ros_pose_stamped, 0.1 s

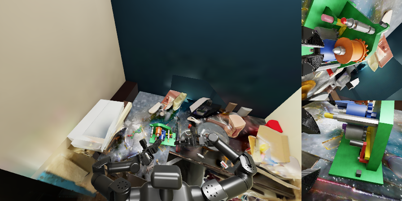R 417 -177 96, 17 68 -71, 6 -72 -69, 69. L 437 -6 145, 77 -51 -37, -13 -70 70, 14. Camera -75 76 1192, 70 -1 -71, -2 -100 0
right_pose: {position: {x: 0.4172, y: -0.1773, z: 0.0964}, orientation: {x: -0.924, y: 0.006, z: -0.089, w: 0.371}}
right_gripper: {position: 0.0691}
left_pose: {position: {x: 0.4372, y: -0.0064, z: 0.1449}, orientation: {x: 0.820, y: 0.110, z: 0.422, w: 0.370}}
left_gripper: {position: 0.0136}

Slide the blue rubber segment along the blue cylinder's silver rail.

right_pose: {position: {x: 0.4172, y: -0.1774, z: 0.0964}, orientation: {x: -0.924, y: 0.006, z: -0.089, w: 0.371}}
right_gripper: {position: 0.0699}
left_pose: {position: {x: 0.4414, y: -0.0067, z: 0.1457}, orientation: {x: 0.820, y: 0.111, z: 0.424, w: 0.370}}
left_gripper: {position: 0.0000}
